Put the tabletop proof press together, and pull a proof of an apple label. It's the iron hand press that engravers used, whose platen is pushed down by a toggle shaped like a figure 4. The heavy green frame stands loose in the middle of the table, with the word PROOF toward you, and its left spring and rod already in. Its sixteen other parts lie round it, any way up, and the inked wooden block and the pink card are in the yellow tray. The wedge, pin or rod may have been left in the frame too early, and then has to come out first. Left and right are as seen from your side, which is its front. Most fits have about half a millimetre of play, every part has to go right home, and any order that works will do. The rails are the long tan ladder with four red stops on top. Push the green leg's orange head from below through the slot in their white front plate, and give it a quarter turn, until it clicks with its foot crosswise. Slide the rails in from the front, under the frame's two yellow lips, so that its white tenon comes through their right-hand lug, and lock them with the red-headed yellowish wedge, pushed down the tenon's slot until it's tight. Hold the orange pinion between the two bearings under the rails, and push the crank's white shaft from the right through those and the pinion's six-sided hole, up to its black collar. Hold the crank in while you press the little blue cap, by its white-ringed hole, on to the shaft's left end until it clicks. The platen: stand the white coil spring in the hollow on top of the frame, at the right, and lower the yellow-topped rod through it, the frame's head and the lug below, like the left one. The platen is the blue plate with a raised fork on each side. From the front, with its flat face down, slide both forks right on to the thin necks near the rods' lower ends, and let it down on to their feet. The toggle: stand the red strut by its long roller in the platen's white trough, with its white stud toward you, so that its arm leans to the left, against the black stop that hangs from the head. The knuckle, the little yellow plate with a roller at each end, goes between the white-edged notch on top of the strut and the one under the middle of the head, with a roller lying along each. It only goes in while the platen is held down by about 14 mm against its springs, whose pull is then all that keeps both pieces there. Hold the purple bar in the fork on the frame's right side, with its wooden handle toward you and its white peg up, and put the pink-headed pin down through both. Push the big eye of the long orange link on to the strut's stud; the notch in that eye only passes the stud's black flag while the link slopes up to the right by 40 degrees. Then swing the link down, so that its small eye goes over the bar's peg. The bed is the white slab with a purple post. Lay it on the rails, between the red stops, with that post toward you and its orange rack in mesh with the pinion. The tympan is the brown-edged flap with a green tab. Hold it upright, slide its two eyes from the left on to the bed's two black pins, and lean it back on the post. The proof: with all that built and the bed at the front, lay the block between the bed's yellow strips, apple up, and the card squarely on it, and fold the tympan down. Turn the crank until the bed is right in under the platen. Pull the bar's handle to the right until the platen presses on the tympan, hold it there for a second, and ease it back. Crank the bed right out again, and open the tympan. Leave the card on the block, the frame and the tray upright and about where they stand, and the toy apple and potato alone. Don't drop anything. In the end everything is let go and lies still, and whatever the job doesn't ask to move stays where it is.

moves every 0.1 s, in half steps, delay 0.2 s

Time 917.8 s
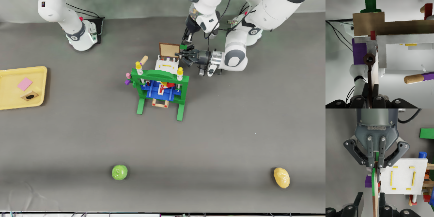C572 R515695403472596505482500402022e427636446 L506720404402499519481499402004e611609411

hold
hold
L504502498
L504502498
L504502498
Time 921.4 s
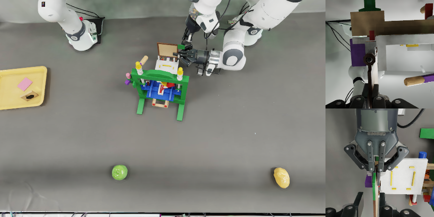C572 R515695403472596505482500402022e427636446 L504720405402500518482499402004e610609411

hold
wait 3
L500500500
L502500502
L502500504500500500514
L502500504500500500507
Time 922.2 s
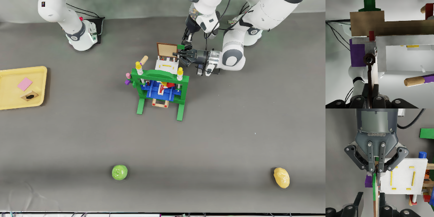C572 R515695403472596505482500402022e427636446 L503720405402500519481499402004e610609410

L502500504500500500507
L504496506
L506494504498500500500
L506494502496500502500
L508494506488500503500
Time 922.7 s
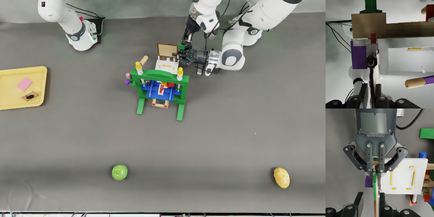C572 R515695403472596505482500402022e427636446 L503721405402500518482499402011e610610410

L507494510482500503500
L507496512478500505500
L509496517476500504500
L511496519476500504500
L513496519476500504500
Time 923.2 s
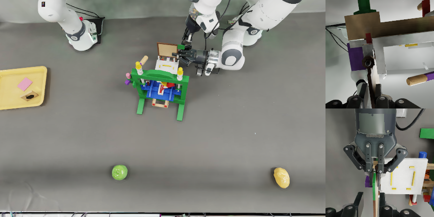C572 R515695403472596505482500402022e427636446 L503721406402500518482489402011e609610410

L513496519476500504500
L513496517474500504500
L513496515474500506500
L513494515474500506500
L511494513478500505509
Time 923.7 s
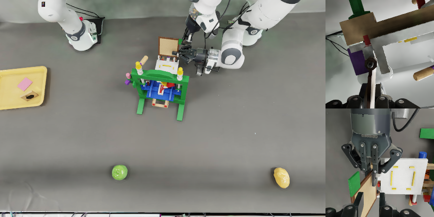C572 R515695403472596505482500402022e427636446 L503722408402501519482473406011e609610410

L511492513484500505508
L511490511490500503508
L511490509
L512490507
L510490507
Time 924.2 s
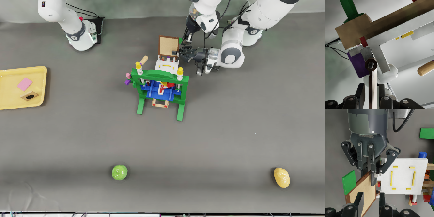C572 R515695403472596505482500402022e427636446 L503722409402501519482461410020e608610410

L510488507
L510488507
L508488504
L506488502
L504490500
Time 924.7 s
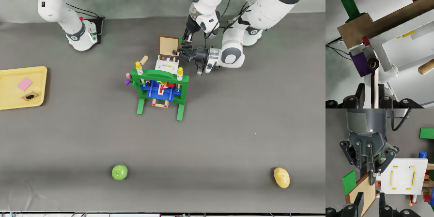C572 R515695403472596505482500402022e427636446 L504722410402501519483460410020e608609410

L502492500
hold
hold
hold
hold
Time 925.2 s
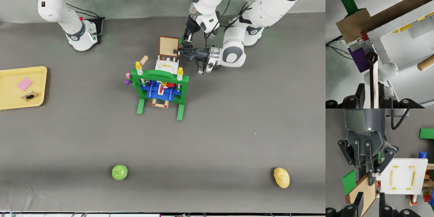C572 R515695403472596505482500402022e427636446 L505721410402500519483459410020e609608412

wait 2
R490492495 L504502498
R482484493500502500500 L510502497
R461466484502506502500 L524502494
R439448476502508502500 L537500492
R435450480504508502500 L539498492
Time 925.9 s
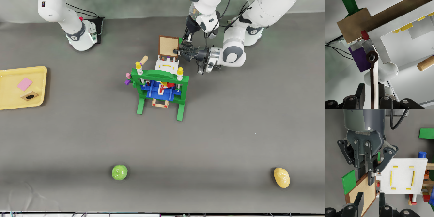C572 R515694402472596505482499402022e427635446 L505721410402501518483460410020e609608413

R423446483506508504540 L548492497
R413444486508508504540 L556484502498504502500
R407444486508508506540 L562480502
R420458493508506504540 L554482503
R418460495508504504536 L554474507496504500500
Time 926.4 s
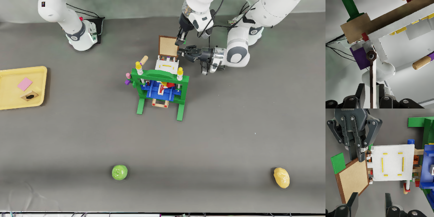C572 R507684396472596506476499403042e422628446 L510721408401500516485460410020e610607414

R412462492508504504523 L555466514
R402458490508504506511 L559458518
R418468495508502504500 L553464517
R414466495508502504500 L551464517498504498500
R410468490508500504500 L547462519
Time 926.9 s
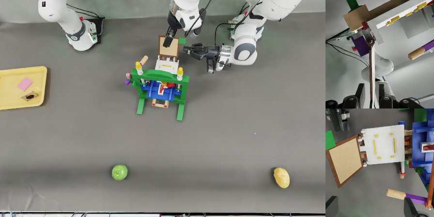C572 R495675392471595509470500405084e415619447 L518716409401499515486459410020e613603420

R401464488508500504500 L547460521496504498500
R416474493508500503500 L541468519
R412474492510500503500 L535474516
R408474490510500503500 L531480514
R401474484510500503500e430454498 L529482512
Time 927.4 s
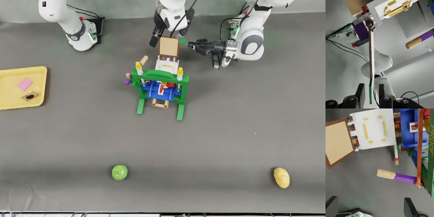C572 R482668388470595511466500406084e408613447 L523709411401499514487458410020e613597432

R416480491508498503500e440460496 L525488510
R415482489510498501500 L522492507
R411482486510498501500 L518496505
R403482478510498503500 L516498503
R419488485510498501500 L516498503
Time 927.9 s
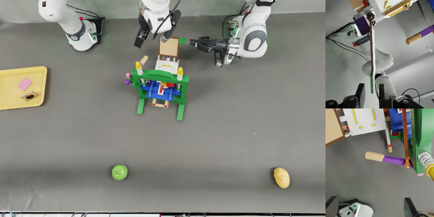C572 R469663383469594513463500407084e400607446 L525707412401500515487457411020e612595439

R417490481510498501500 L514498503
R411492476510498501500 L512498501
R404490472508498503500 L508498499
R419494479508498501500
R417496479510498501500
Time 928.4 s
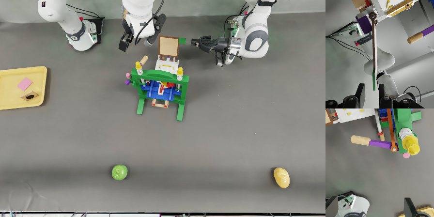C572 R456659377468593515460501408084e392604445 L527707412401500516485457411020e613595439

R413496476510496501500
R404496470508496503500
R421500477508496501500
R419502477508498501500
R415502475508498501500
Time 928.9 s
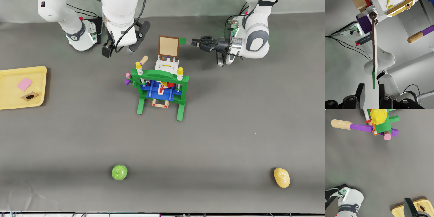C572 R442657370466593516458501409084e387601444 L528707412401500517485457411020e613595440

R406504470508498503500
R423504479508496501500
R419512483510498501500
R415520485508498501500
R405526480508500501500
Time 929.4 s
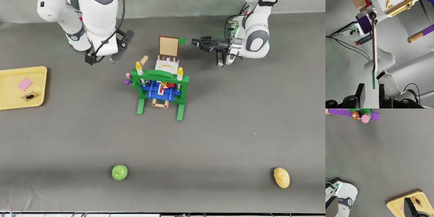C572 R429656363465592518456501410084e382600442 L528707412401500517485457411020e613595440

R403538484508502501500
R403548488510502499500
R404556494510502499500
R430546500508500497500
R432550504506500496500
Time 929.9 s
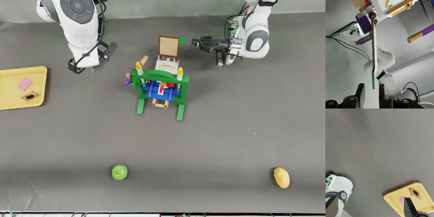C572 R413660358462590522452501412084e377599442 L527707412401500517485457411020e613595440

R430552504506502498500
R420560503506504498500
R434552506506504498500
R430554506506506498500
R428554505506506498500
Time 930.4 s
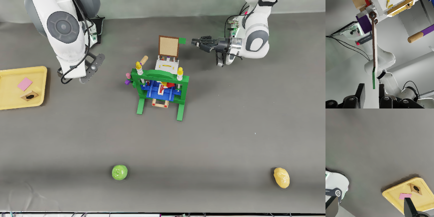C572 R401668356461588526448502415084e371597441 L527707412401500517485457411020e613595440

R420560505506508498500
R435550506504506498500
R434552506506506498500
R430554506504506498500
R422558505506506498500
